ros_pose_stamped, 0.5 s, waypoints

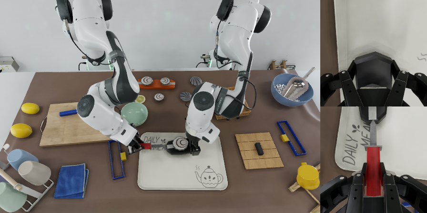R 666 -107 81, -3 43 -90, 100 8 1, 24. L 645 119 17, 1 0 -100, 100 8 1, 70. Camera 1044 -44 891, -58 3 -81, 3 100 1
right_pose: {position: {x: 0.6655, y: -0.1072, z: 0.0814}, orientation: {x: -0.659, y: -0.718, z: -0.153, w: 0.163}}
right_gripper: {position: 0.0241}
left_pose: {position: {x: 0.6447, y: 0.1188, z: 0.0166}, orientation: {x: 0.677, y: 0.736, z: 0.004, w: 0.002}}
left_gripper: {position: 0.0704}

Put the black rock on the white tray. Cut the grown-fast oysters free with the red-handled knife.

right_pose: {position: {x: 0.6636, y: -0.1069, z: 0.0827}, orientation: {x: -0.659, y: -0.718, z: -0.154, w: 0.163}}
right_gripper: {position: 0.0000}
left_pose: {position: {x: 0.6427, y: 0.1188, z: 0.0156}, orientation: {x: 0.676, y: 0.737, z: 0.002, w: 0.003}}
left_gripper: {position: 0.0295}
